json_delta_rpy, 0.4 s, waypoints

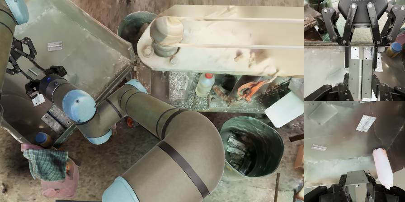R 464 403 192, 53 69 -50, -75 66 11, 44. L 487 431 180, -31 -40 -86, -79 61 0, 43. Camera 80 -1 990, 36 2 -93, 3 -100 -1

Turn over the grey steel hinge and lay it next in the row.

{"right": {"position": {"x": -12.3, "y": -17.5, "z": 12.0}, "rotation": {"roll": -0.2, "pitch": 0.1, "yaw": -0.1}, "grip": 0.76}, "left": {"position": {"x": -0.3, "y": 0.0, "z": -0.4}, "rotation": {"roll": 0.0, "pitch": 0.2, "yaw": -0.1}, "grip": 0.28}}
